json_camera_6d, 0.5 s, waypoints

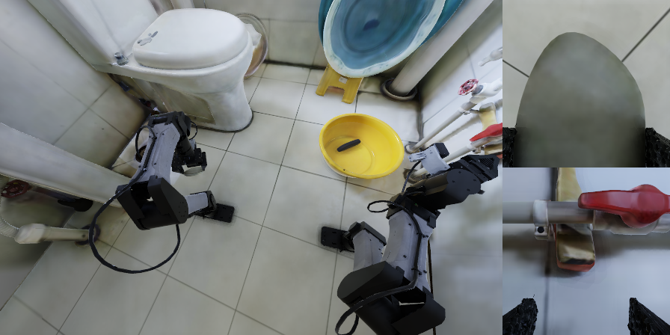R 609 -9 438, 90 -44 4, -16 -41 -90, 60. L -238 9 675, -3 56 83, 97 -18 16, 81. Camera 734, -10 -43 -90
{"right": {"position": [0.609, -0.009, 0.438], "rotation": [-0.414, -0.796, 0.441, -0.159, -0.413, -0.897], "gripper": 0.060}, "left": {"position": [-0.238, 0.009, 0.675], "rotation": [-0.242, -0.808, 0.537, 0.970, -0.182, 0.162], "gripper": 0.081}}

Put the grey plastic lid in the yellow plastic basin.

{"right": {"position": [0.609, -0.009, 0.438], "rotation": [-0.414, -0.796, 0.441, -0.160, -0.413, -0.897], "gripper": 0.060}, "left": {"position": [-0.084, -0.053, 0.605], "rotation": [0.458, -0.888, -0.025, 0.833, 0.439, -0.336], "gripper": 0.064}}
